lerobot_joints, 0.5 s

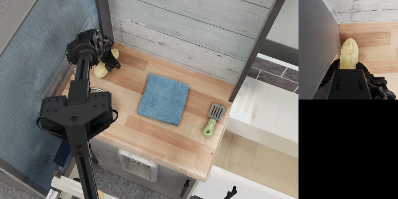R joints 29 28 6 -9 44 37, 358 176 30, 21 -2 -98, -6 -100 1, 31. Camera -17 -105 850, 37 16 -92, 39 -92 0
{"j1.pos": 29.1, "j2.pos": 28.3, "j3.pos": 5.9, "j4.pos": -8.7, "j5.pos": 44.2, "j6.pos": 36.7, "grip.pos": 55}

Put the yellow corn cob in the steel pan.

{"j1.pos": 29.0, "j2.pos": 24.3, "j3.pos": 4.4, "j4.pos": -7.9, "j5.pos": 48.9, "j6.pos": 35.6, "grip.pos": 0}
